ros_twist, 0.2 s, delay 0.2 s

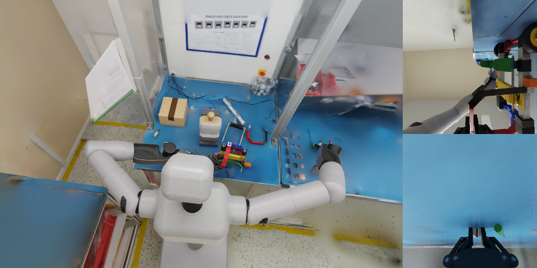R 471 -700 18, 57 -26 -78, 40 92 -1, 14. L 237 -108 174, -14 -98 -11, 99 -15 1, 7. Camera -199 -34 1173, 52 3 -85, 7 -100 1

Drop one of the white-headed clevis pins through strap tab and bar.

right_twist: {linear: {x: 0.002, y: 0.000, z: 0.038}, angular: {x: 0.00, y: 0.00, z: 0.00}}
right_gripper: {position: 0.000}
left_twist: {linear: {x: 0.000, y: 0.000, z: 0.000}, angular: {x: 0.00, y: 0.00, z: 0.00}}
left_gripper: {position: 0.000}
